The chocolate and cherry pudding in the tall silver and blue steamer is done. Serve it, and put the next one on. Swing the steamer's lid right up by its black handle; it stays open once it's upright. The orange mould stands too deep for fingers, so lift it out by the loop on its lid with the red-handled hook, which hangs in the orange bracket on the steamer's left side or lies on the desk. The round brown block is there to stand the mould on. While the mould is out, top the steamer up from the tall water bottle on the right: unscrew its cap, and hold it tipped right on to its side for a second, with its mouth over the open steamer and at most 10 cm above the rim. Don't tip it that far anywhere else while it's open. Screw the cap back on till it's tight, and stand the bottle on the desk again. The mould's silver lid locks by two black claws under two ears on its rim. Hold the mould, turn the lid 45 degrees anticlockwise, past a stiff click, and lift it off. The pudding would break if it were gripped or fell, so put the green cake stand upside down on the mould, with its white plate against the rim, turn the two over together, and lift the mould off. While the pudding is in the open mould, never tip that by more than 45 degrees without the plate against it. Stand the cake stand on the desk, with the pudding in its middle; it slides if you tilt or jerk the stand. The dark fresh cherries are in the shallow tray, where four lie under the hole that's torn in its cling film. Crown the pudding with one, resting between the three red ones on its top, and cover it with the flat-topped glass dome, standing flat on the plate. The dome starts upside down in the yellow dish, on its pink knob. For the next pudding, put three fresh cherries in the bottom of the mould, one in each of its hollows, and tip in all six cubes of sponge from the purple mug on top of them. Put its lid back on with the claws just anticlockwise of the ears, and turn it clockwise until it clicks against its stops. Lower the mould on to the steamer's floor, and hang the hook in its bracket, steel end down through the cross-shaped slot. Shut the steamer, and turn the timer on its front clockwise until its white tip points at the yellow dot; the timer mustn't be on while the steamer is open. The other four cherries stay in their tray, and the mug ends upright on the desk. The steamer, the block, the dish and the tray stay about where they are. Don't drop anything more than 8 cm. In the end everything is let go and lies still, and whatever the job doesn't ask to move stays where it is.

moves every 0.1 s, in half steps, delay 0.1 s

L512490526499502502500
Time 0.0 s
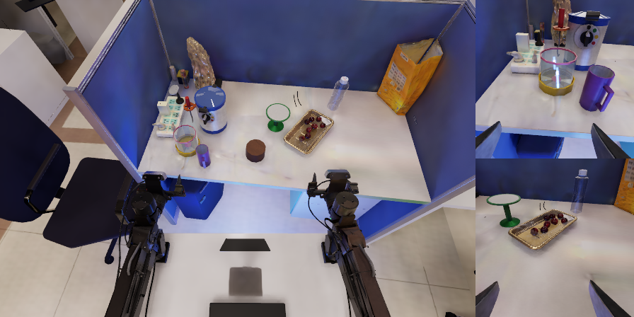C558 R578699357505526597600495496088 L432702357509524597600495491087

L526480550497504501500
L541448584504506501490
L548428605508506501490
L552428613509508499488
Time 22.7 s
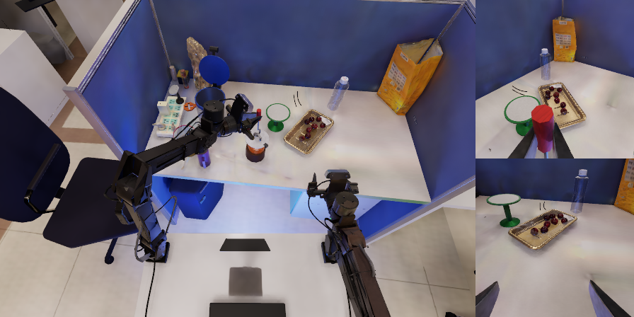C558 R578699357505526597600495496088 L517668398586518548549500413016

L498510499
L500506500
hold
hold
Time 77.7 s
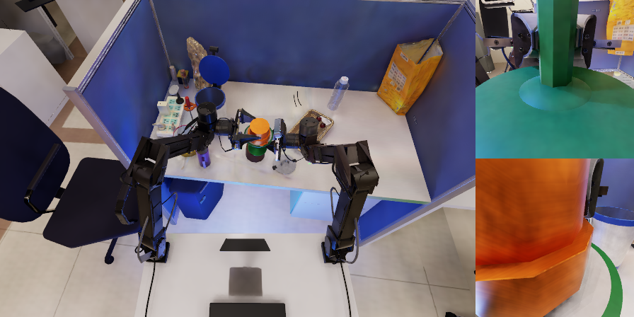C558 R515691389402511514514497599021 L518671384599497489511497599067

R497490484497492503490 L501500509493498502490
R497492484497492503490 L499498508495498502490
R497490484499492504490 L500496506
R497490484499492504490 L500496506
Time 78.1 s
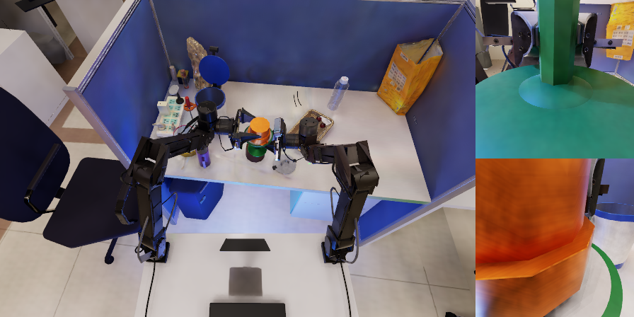C558 R514691388401511513513501599021 L518670385599497489511502599067

R498492489 L498494506
R500496494 L498494506
R500498496 L500496506
L500500506
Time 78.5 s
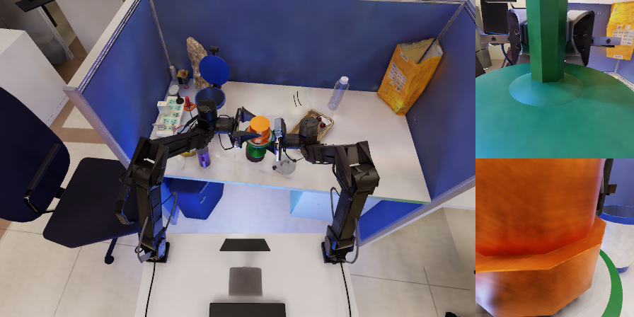C558 R514690387401510511511501599021 L518668385599498489511502599067

L499502504
L499502504
L498504506
L500506506
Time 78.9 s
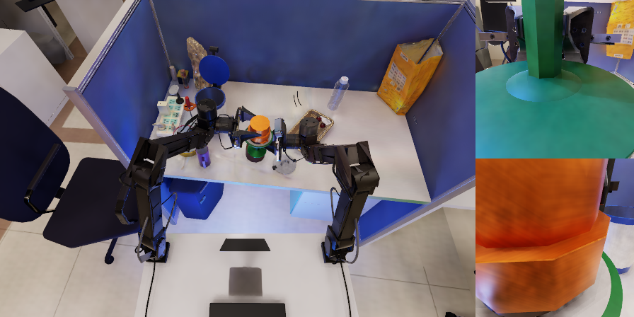C558 R514690386401510510511501599021 L518668385599497489511501599067

L500504506
L500504504
L500502504
hold
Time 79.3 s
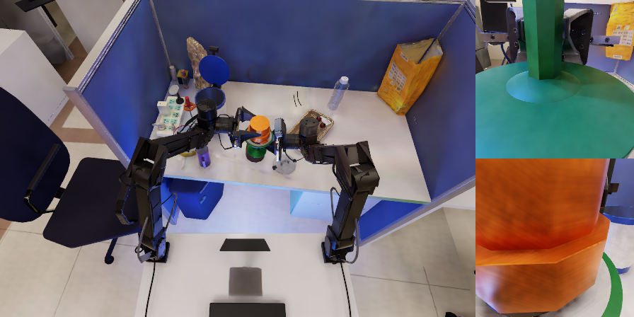C558 R514690386401510510511501599021 L518668385599498489511502599067

L499494502
L500484500
L498468499
L497454497
L495444496
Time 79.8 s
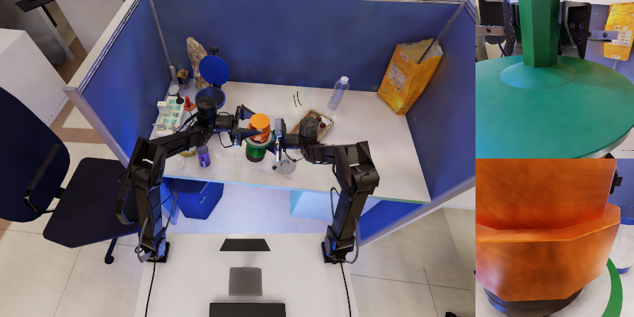C558 R514690386401510510511501599021 L518664386599498490510503599067

L495442496
L497464497
L500486496
L500500496
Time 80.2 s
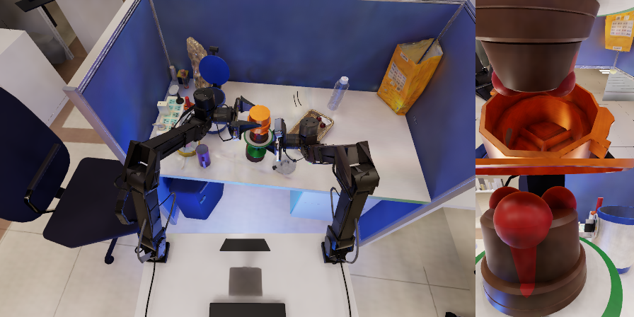C558 R514690386401510510511501599021 L517657386599498490510502599067

L500498496
L500498496
L500498496
L500498496
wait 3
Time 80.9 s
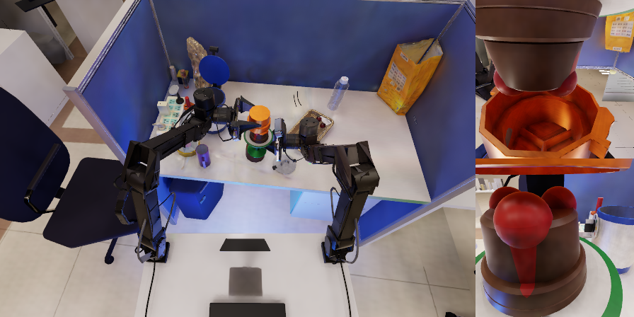C558 R514690386401510510511501599021 L517657386599498490510503599067

hold
R520500499
R540500496
R553502494
R552504492
R549504488
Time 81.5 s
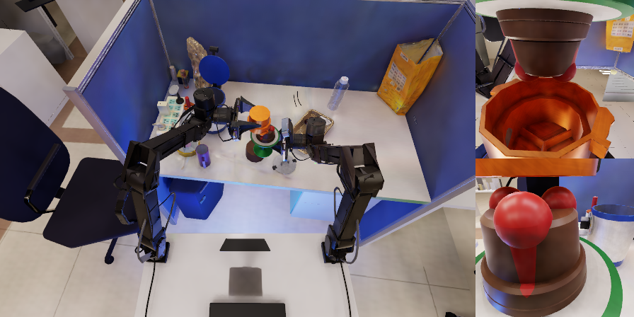C558 R521690386401510512512501599021 L517657385599498490510503599067

R550502487
R532504499500504500490
R514504514500512500490
R507506533500522500490
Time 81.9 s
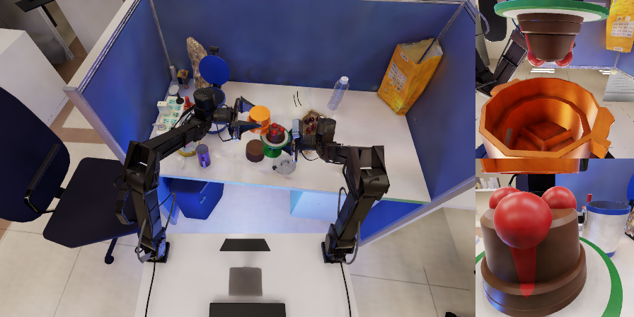C558 R529690386402511515515501599021 L517657385599498490510503599067

R509508546497530501490
R511512551497534501490
R510514553497536501490
R511514555497536501490 L501504503522498499490
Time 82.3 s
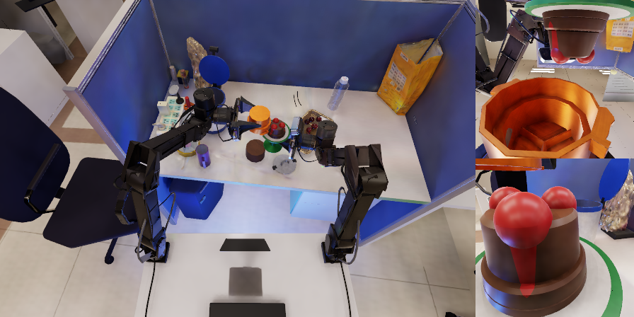C558 R531691394406510532532500595021 L517657385599498490510503599067

R512514554497536501490 L500508504542494501490
R512514554498536499490 L500512506568490502490
R511514555500538500490 L501512509587488502490
R512514560500538500490 L500516511595486503490
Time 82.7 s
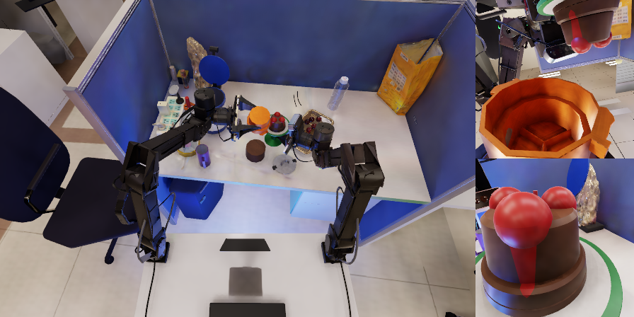C558 R532694403415511552552500585021 L517658386600501492508473596067

R513514562500538500490 L500518511597486502490
R512514566502538501490 L500518513599488505490
R511514568502538501490 L501516513600488505490
R510516572502536501490 L500518513599486509490
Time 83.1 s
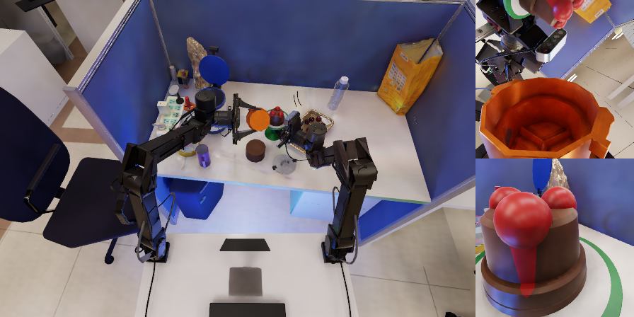C558 R534698414429513570570501571021 L517662387600506502504424565067

R509518574504536501490 L500520513598486511490
R506522575504534501490 L501520515599486515490
R503522573504530501490 L500520517600486518490
R501520571504526501490 L499522519600484522490
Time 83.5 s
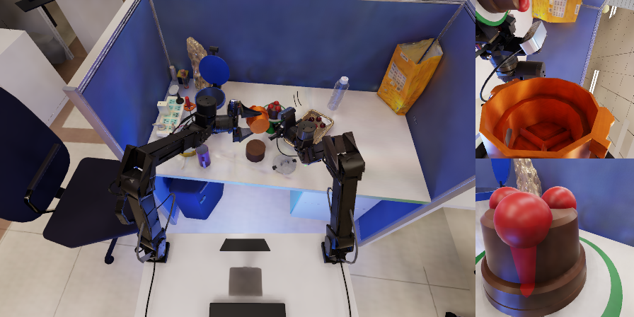C558 R533703427445513582583500556021 L517667389599511513509401511067

R503522567504524501490 L499522521600484524490
R504528553502520501490 L499524521597482527490
R505532538500516500490 L499524521595480531490
R505530521502510501490 L498524523593478532490
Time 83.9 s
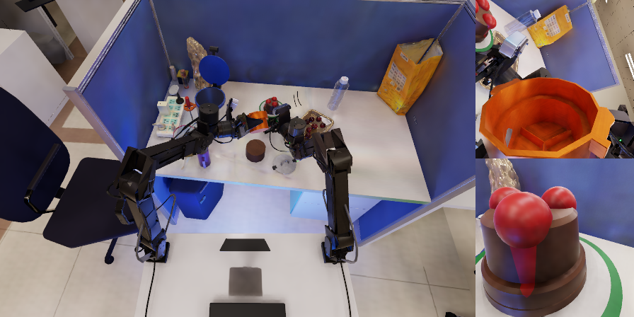C558 R533709438455513588589500545021 L517674391594515529527414457067

R505524510501506503490 L497524525591478532490
R504514506504504501490 L497524525585478529490
R504504508506504502490 L498526523581478528490
R504498508506504502490 L498538523573480527490
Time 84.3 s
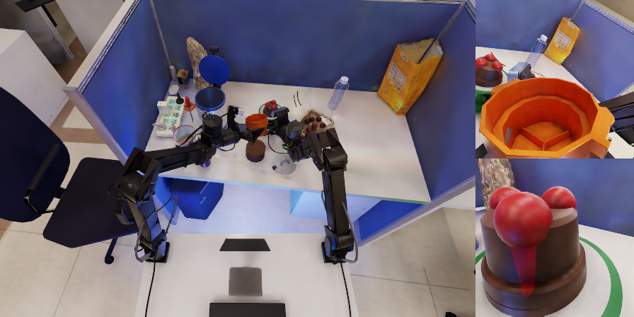C558 R533715439457514589590500544021 L517680394587514548548454425067

R504500506504504501490 L499542521567482525490
R504500506 L497560518553484518490
R505500504 L497576514543488512490
R505500504 L498584512524492505490
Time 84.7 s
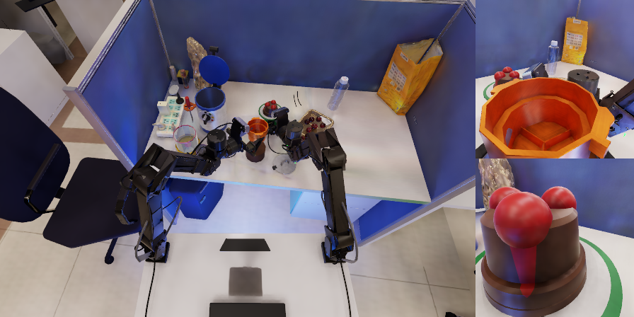C558 R533715439457513589590500543021 L517692396581507558559490420067

R505500504 L497578509513496500490
R505500504 L497558507510496497490
R505500504 L496546505507498498490
R505500504 L498524506505498498490
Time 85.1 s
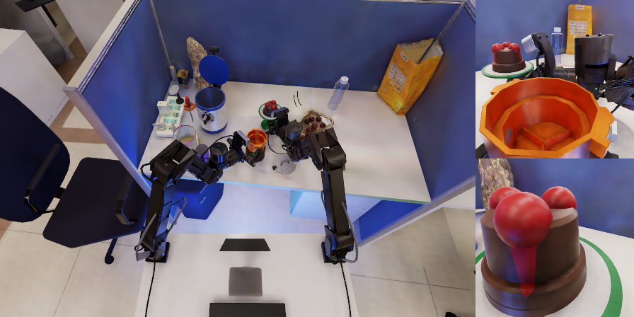C558 R533715439457513590590500543021 L517708397580506560560497420067

R504500501 L498510506
R502500501502500501523 L498500506505498498522
R502500501502500501523 L498498506503498497522
R500502500500500500516 L497500503503498499514
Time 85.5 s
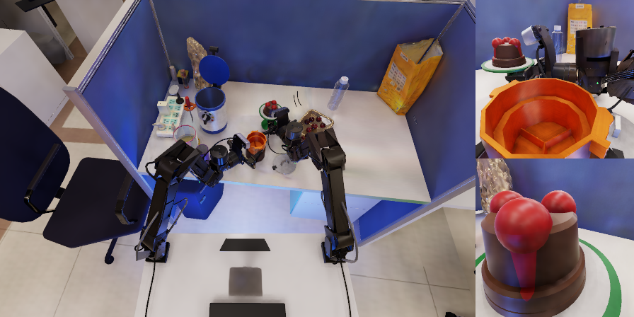C558 R533714440458511590591500542034 L517709397580504560560497420079

R501508498 L497508503
R501510498 L497512503
R501510498 L497510503
R501508498 L497504501
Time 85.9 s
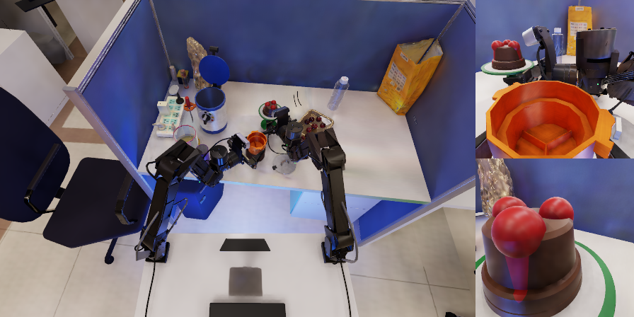C558 R533714440458510590591500542043 L517709397580503560561498420087

R501506498
R500506500
R500504500
hold
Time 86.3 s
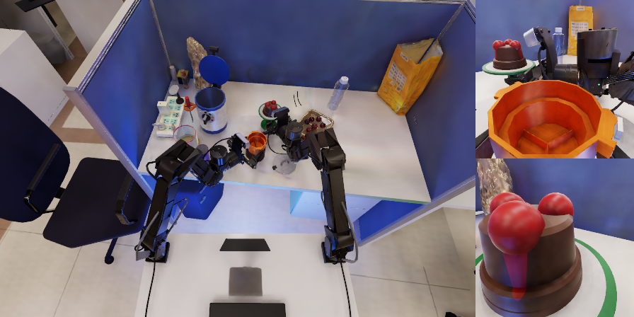C558 R533714440458511590591500542043 L516709397579503561561498421087

hold
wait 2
R517498472 L472500479
R534496442 L445498458
R546480434 L433486451
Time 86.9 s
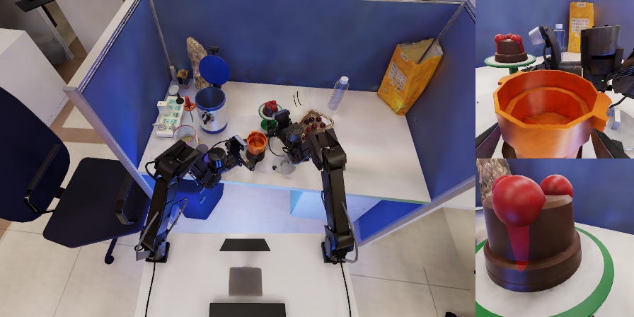C558 R535717436459514590591501542043 L513712394579506561562497421087

R543466435508498501500 L433478450506502496500
R538474454486516503500 L461468468503504497488
R536484473466534506500 L490454488503504497488
R537494482452544508500 L501438496503502499471
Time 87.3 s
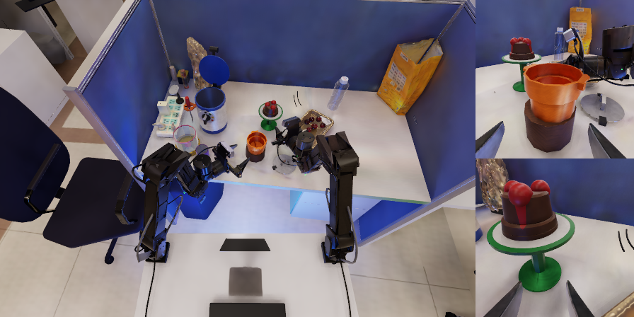C558 R544713425464519591593504536043 L502707387579503562562498421079

R541512477443548509500 L500434496497502501477
R543518476442550508500 L466422505482494515469
R543514476442550508500 L436422512466486528479
R545514472442548508496 L405450520452480538480
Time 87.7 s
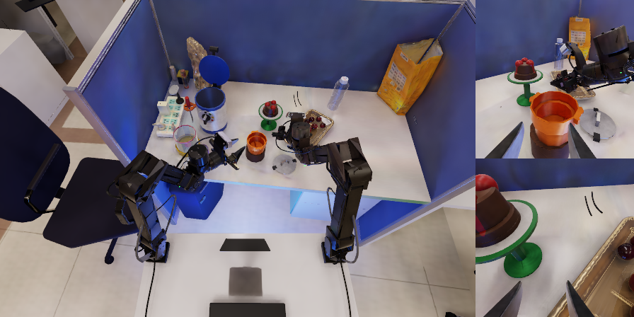C558 R550713422490548587599516503043 L499690388577508563563497422039

R544514467442548506500 L392492520440476546489
R543512465442548506500 L388520514435476548495
R541512464442550506500 L386524509438476547500
R542516460440550507500 L385536506438478545500
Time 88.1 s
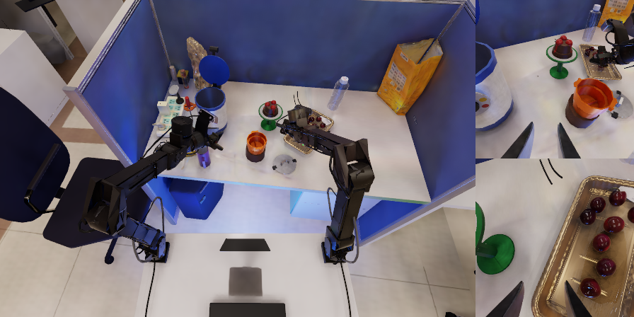C558 R557713419510575565593516468040 L478683394559547566577493436025

R546518455438550507500 L385544506438478545500
R540514462450540503500 L385566506438476545500
R528510466461530502500 L385576506441476544500
R514506475478516502500 L408566500453482536500
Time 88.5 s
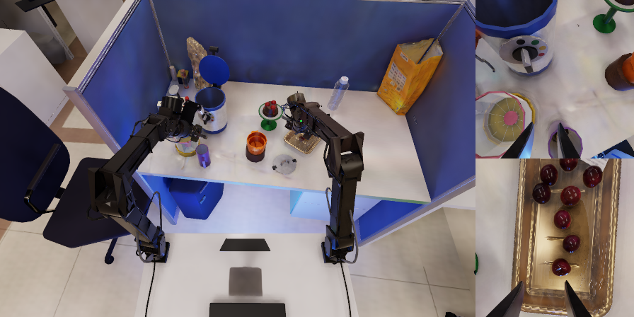C558 R564715414521592534580504440040 L456691398531581550588496452025

R506502485491506501500 L432546494465488525500
R501500492 L467520492482494513500
R501500496 L488506493492498505500
R501500496 L500498494
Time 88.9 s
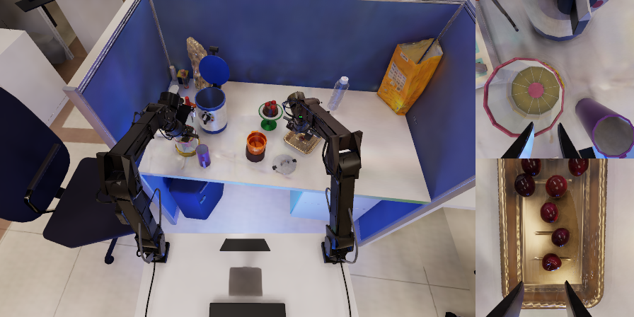C558 R565715412522594527577501436040 L445699399515592535592501460025

R501498496 L500498494
L500498494
L500498494
L501498496
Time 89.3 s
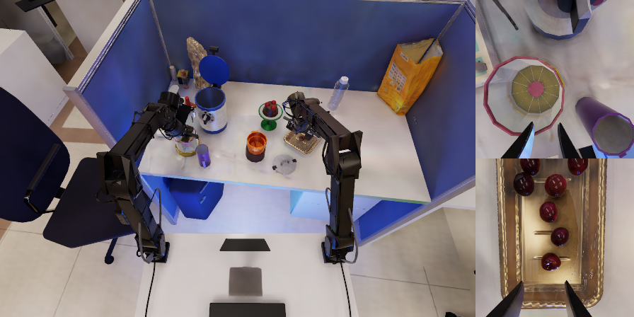C558 R565715412522594527577500436040 L444699399515593534591500460025

hold
hold
hold
hold
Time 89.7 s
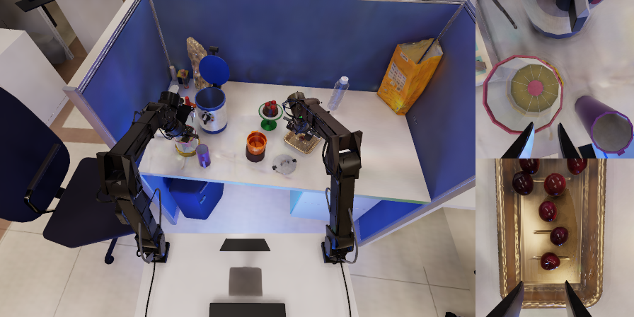C558 R565715412522594526577500436040 L445699398515593534591500459025

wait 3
R510516508
R521532518
R520548520
R512558513
R504548508
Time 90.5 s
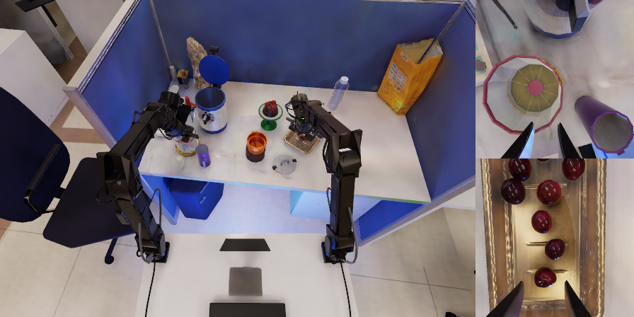C558 R569722414522594526576500435040 L445699398515593534591500459025

R497536507
R498520506500500500478
R499512504500500500478
R499508504500500500488
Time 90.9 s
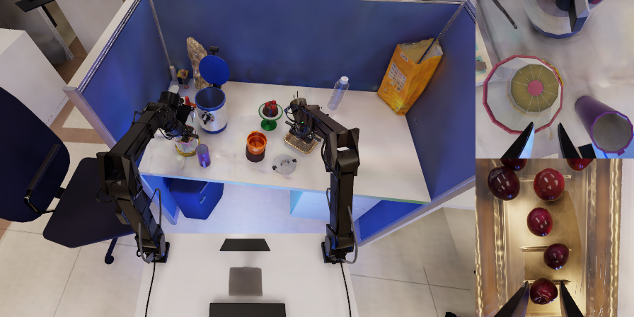C558 R569725414522594526576500435027 L445699398515593534591500459025

R499508504500500500494
R499508504500500500494
R499506502500500500494
R499506502500500500504
R499506502
R499504502
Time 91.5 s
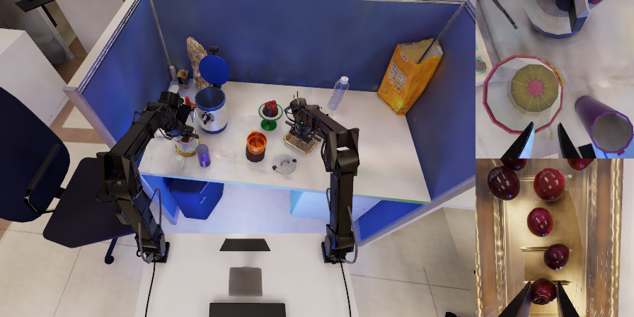C558 R569726415522594527576501435025 L445699398515593534591500459025

R500504500
R499504497
R499504497
R501504498
R501504498
R499504497
R499504497
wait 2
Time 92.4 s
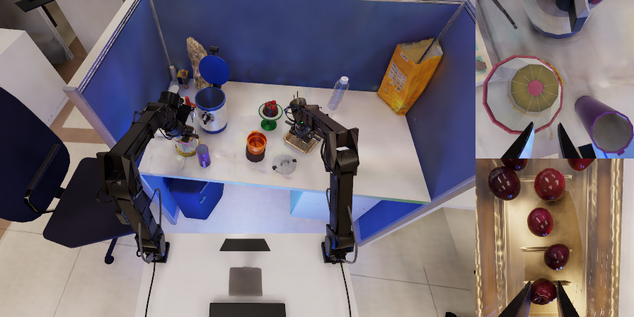C558 R569726415522594527576501435025 L445699398515593534591500459025

hold
R499480497
R499458497
R500438496
R502426501
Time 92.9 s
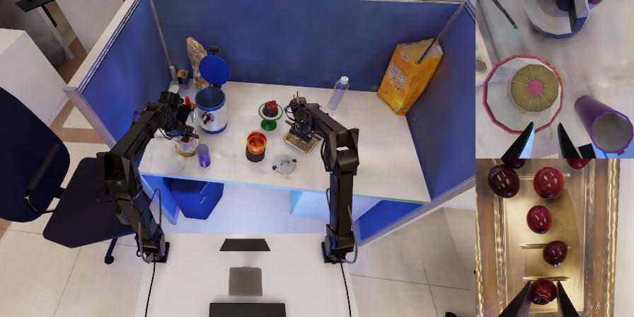C558 R569724414522594525576499436025 L445699398515593534591500459025

R489430507513488499500
R477440511523478496500
R459438519534464494500
R452430527544458491500
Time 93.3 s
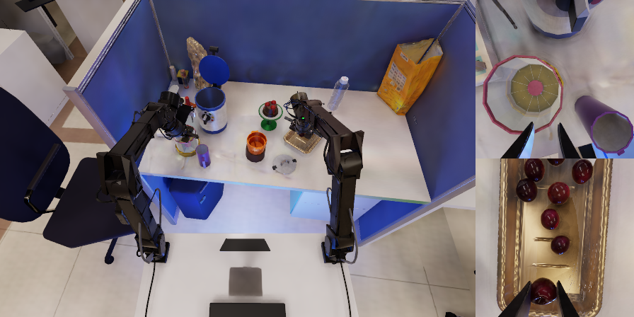C558 R566716414520592533582503443025 L445699398515593534591500459025

R450422532548454490500
R451420535551454489500
R449420534551454489500
R447418534550452491500
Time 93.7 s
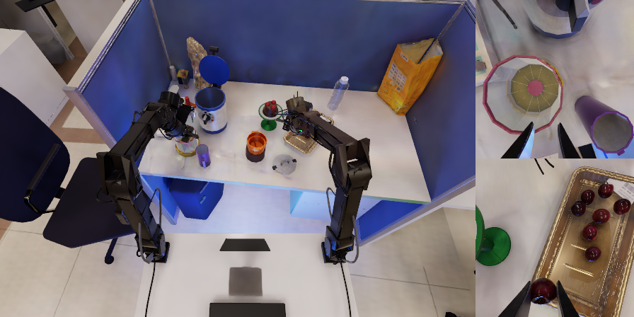C558 R556707417511580559595509471025 L445699398515593534591500459025

R443416532550452493500
R442414530550452493500
R440412529551450494500
R441412527552450492500
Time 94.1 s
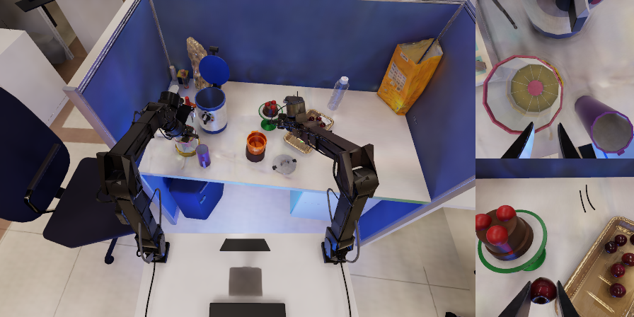C558 R546698421492562578600508503025 L445699398515593534591500459025

R452422520545460493500
R464432516536472496500
R479448509522484499500
R492458505515494501500
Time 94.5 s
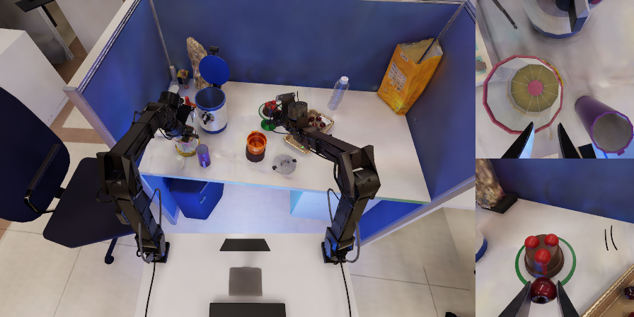C558 R538691424475545586596502527025 L445699398515593534591500459025

R497468503508498501500
R499468504508500501500
R499468504508500501500
R499468504508500501500
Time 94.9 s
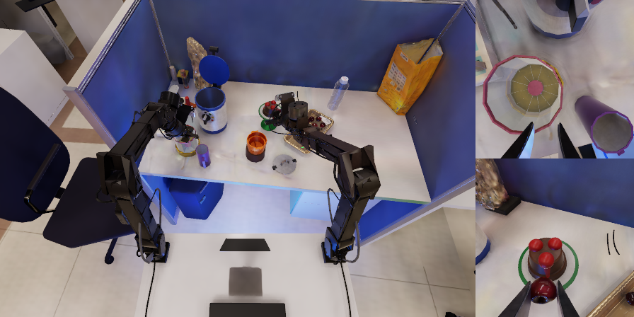C558 R537690425474544586596501529025 L445699398515593534591500459025

R499474504508500501500
R499482504
R501490503
R502494501
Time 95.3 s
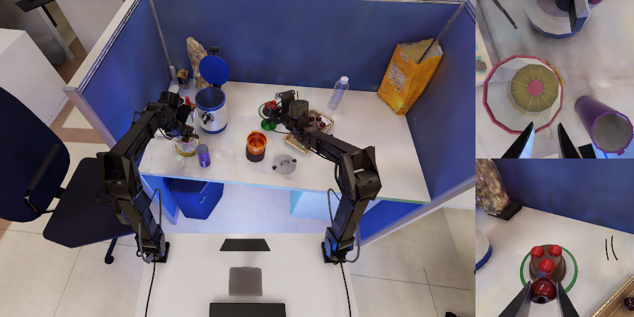C558 R537687425473542587596500529025 L445699398515593534591500459025

hold
hold
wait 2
R492502522 L512508509493502502500
R483502547 L525516518487504506500
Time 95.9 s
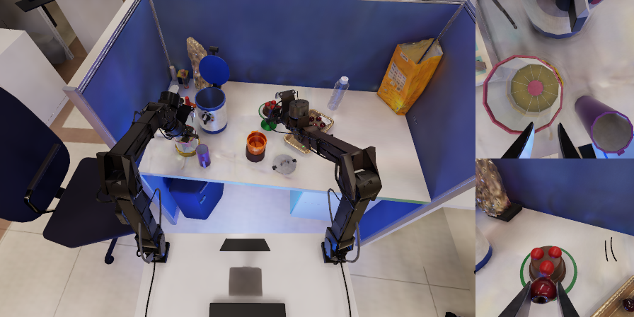C558 R537685426474540588596500529025 L445699399515593533591500459025

R480512559 L531528520484504509500
R480520554494500500500 L526530516484502509500
R485526541494500500500 L512538509489500507500
R488530532 L502544501494500504500
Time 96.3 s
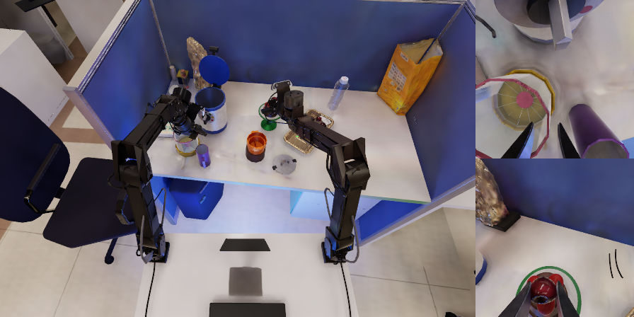C558 R534685437474539588596500529025 L451704403512596524590500456025

R492534516 L497534501
R497532503 L497524503
R498520499498500499514 L497512503502498501475
R498514499498500499507 L495506502502498501475
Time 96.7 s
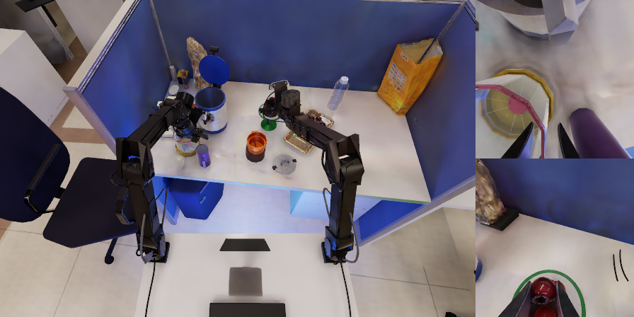C558 R533689440474540588596500529027 L451710402512597522590499456018

R498514499 L495502502501498503490
R498514499 L496502500
R498514499 L496502500
R498514499 L496502500
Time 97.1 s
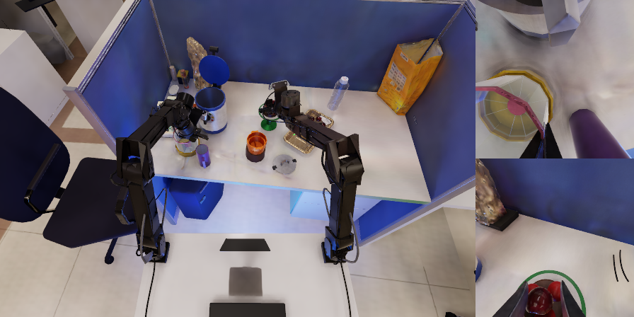C558 R533689440474540588596500529032 L451710403512597522590499456002

R500510500
R501506498
hold
hold
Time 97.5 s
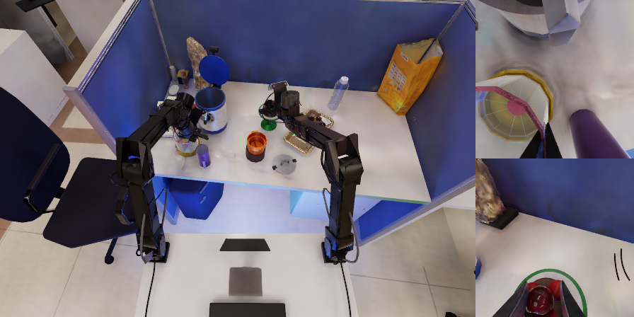C558 R532690440474541587596500529032 L451710403512597523590499456002

hold
L497476501505500498499
L497450501510500495499
L500430500513500494499
L504420501514502492499
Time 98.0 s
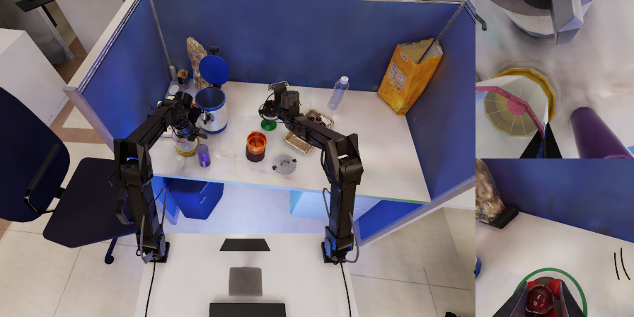C558 R532690440474541587596500529032 L450706402512596525590500457002

L506446502509502493499
L506472500504502495499
L506486500
L506486500
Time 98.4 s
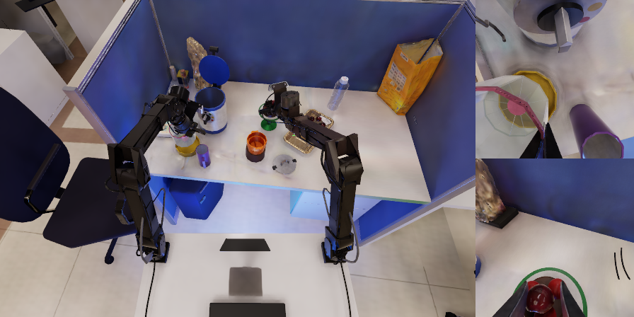C558 R532690440474541587596500529032 L450700403513595529590501457002

L507486503
L507486503
L506488502
L504494500
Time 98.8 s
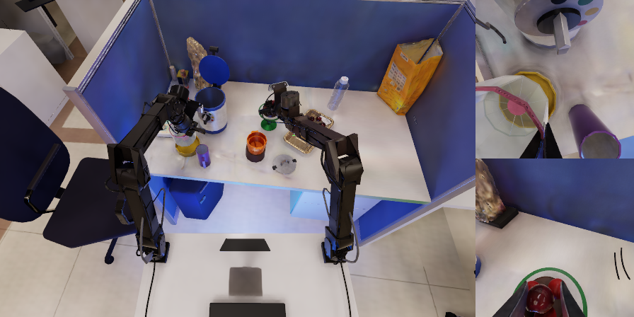C558 R532690440474541587596500529032 L451699403514595530590500457002

L503496499
L502496501
hold
hold
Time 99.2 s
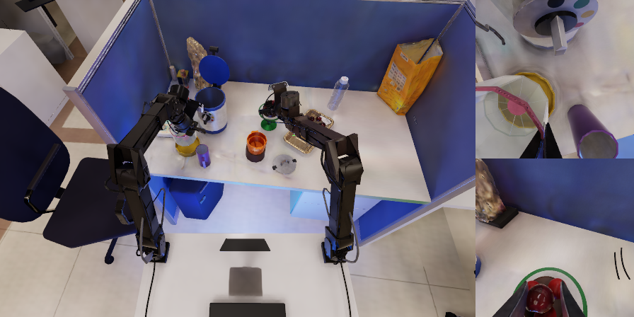C558 R532691440474541587596500529032 L451698403514594530590500457002

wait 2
R510478467 L505474493501500492499
R521456433 L510448485502502484499
R533454406503500503513 L520420469503502474499
R540472391504500506513 L529410457501502468499
